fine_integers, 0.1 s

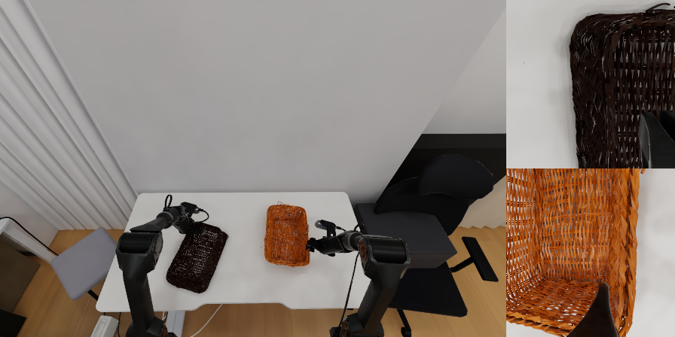R 324 -267 129, 30 28 -91, -9 -94 -32, 62. L 407 268 137, 19 -7 -98, -34 -94 0, 7. Camera -116 17 1105, 68 -2 -73, -2 -100 1
32390,-26731,12941,-27919,2001,-4133,6184,40675,26769,13679,30419,-5346,3082,701

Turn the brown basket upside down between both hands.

32196,-26354,12899,-27849,1858,-3975,6058,40660,26768,13676,30417,-5347,3058,592
